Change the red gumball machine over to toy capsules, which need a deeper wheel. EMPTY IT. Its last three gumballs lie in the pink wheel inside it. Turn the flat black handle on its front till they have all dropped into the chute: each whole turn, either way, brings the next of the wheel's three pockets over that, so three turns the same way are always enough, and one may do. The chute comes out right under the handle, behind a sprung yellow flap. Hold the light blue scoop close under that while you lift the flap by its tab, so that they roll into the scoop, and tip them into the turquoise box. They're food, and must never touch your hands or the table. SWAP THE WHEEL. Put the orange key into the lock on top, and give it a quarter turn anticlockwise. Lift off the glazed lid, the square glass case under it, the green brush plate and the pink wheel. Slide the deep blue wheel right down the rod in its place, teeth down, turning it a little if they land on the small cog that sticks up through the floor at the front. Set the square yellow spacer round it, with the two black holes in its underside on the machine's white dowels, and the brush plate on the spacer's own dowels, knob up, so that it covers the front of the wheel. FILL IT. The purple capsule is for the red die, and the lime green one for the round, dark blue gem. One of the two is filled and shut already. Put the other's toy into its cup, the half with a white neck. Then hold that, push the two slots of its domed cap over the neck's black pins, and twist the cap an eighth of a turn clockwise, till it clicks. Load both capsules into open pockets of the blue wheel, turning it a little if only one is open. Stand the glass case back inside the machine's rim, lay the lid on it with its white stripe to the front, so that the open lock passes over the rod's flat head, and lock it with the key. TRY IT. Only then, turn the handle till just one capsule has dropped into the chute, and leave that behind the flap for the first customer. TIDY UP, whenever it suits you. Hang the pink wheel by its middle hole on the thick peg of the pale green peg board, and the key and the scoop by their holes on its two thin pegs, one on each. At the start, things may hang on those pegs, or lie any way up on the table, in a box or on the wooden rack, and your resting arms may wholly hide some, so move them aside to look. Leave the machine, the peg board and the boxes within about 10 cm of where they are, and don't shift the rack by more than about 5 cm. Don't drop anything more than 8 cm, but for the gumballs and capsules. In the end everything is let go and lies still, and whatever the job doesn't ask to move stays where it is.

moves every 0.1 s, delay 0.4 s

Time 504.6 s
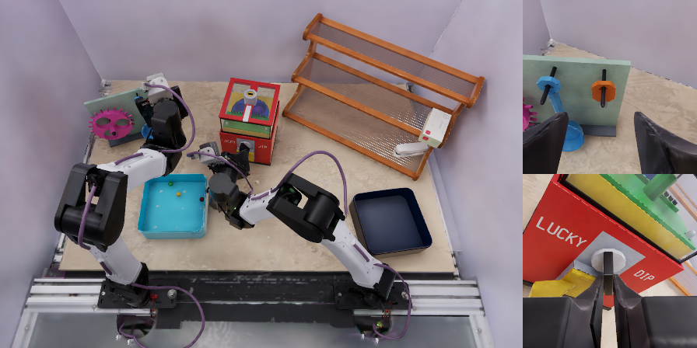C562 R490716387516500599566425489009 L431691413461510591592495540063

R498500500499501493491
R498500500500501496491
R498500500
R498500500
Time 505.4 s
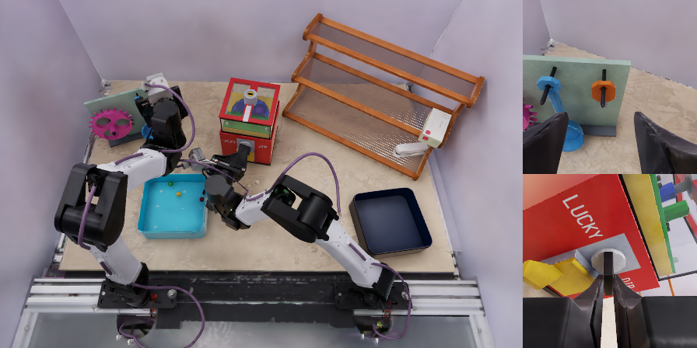C562 R490717387516500599539408494009 L431691413461510591592495540063

hold
R499499501500500502531
R499499500500500502531
R499499500500500502528
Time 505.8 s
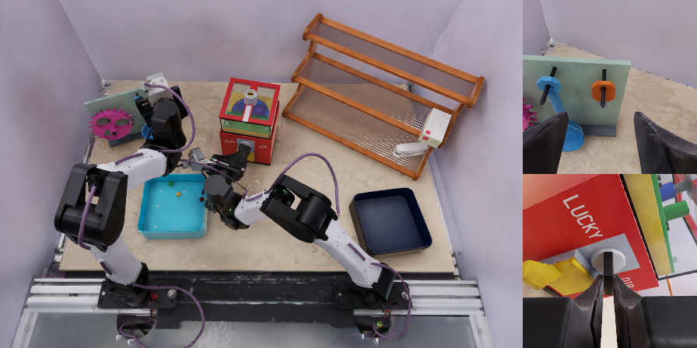C562 R490717387517500598538408493009 L431691413461510591592495540063

R499497500
R500495501
R500495501
R499495500
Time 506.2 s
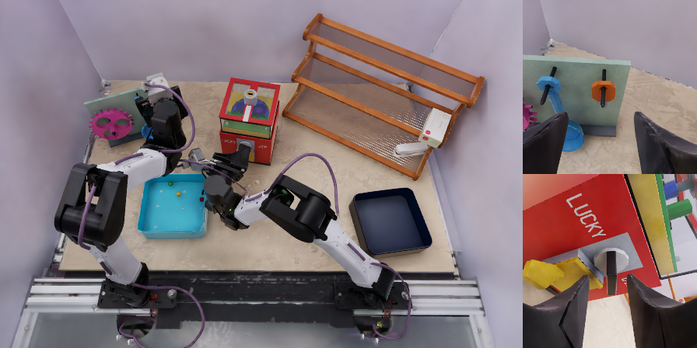C562 R490718387517500598539408493039 L431691413461510591592495540063

R497492487501500503500
R495490477501500504500
R496489471501500505500
R497477464502500512500
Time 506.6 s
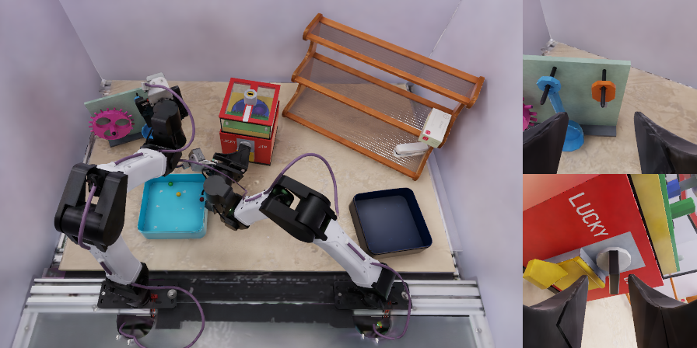C562 R490718387517500598539408493039 L431691413461510591592495540063

R501464462504501519500
R506464474504503518500
R508472486503503513500
R510488495501503506500
